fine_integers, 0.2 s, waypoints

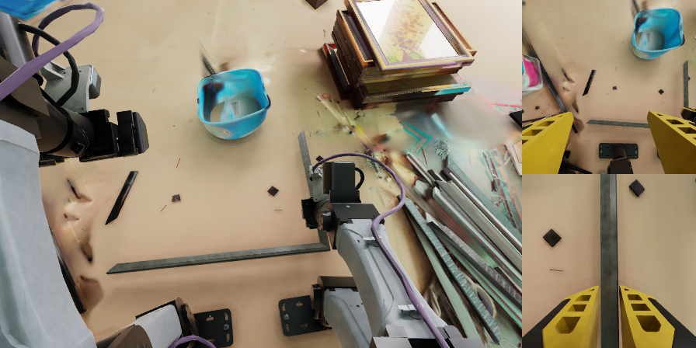R 219 -181 48, 45 -4 -89, -5 -100 2, 20. L 275 201 323, 47 0 -88, 2 -100 1, 93. Camera -18 -7 687, 48 -7 -87, -15 -99 0
21926,-18102,4793,30263,-710,7260,1958,27476,20102,32260,30452,373,7644,9300

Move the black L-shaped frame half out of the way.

22378,-17827,5745,30399,-415,7703,0,27472,20099,32262,30450,373,7645,9300
